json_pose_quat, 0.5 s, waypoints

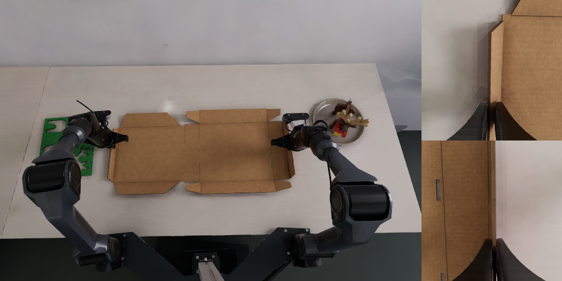R 345 -306 58, 25 0 -97, 1 -100 1, 2. L 367 350 26, 6 -2 -100, 1 -100 2, 7. Camera 7 -11 956, 37 -1 -93, -2 -100 0
{"right": {"position": [0.345, -0.306, 0.058], "rotation": [0.002, 0.992, 0.003, 0.128], "gripper": 0.002}, "left": {"position": [0.367, 0.350, 0.026], "rotation": [0.011, 0.999, 0.005, 0.030], "gripper": 0.007}}

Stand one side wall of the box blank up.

{"right": {"position": [0.343, -0.303, 0.058], "rotation": [-0.003, 0.992, -0.003, 0.128], "gripper": 0.000}, "left": {"position": [0.365, 0.339, 0.022], "rotation": [-0.119, 0.992, 0.000, 0.031], "gripper": 0.000}}
